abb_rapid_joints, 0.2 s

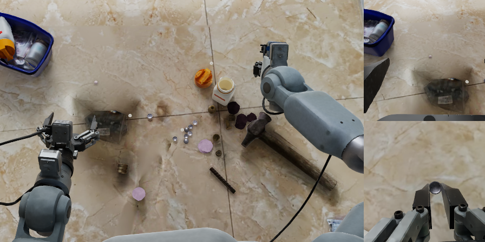R joints -25 51 -41 64 89 -19 30, 579 -312 67, 50 -7 -86, -13 -99 0, 14. L joints 92 -69 -27 -116 -16 28 -4, 431 216 246, 82 -12 -56, -16 -99 -3, 101. Camera 96 -18 1447, 24 -2 -97, -10 -99 0
T_ROB_R: MoveAbsJ [-25.2,51.2,-41.4,63.8,89.3,-19.0,29.9], vmax, fine, tool0;
T_ROB_R: g_MoveTo 14.2;
T_ROB_L: MoveAbsJ [91.5,-69.3,-26.6,-115.9,-16.0,28.3,-3.6], vmax, fine, tool0;
T_ROB_L: g_MoveTo 101.4;

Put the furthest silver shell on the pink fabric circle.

T_ROB_R: MoveAbsJ [-27.4,46.9,-42.3,70.8,88.4,-18.2,30.1], vmax, fine, tool0;
T_ROB_R: g_MoveTo 11.7;
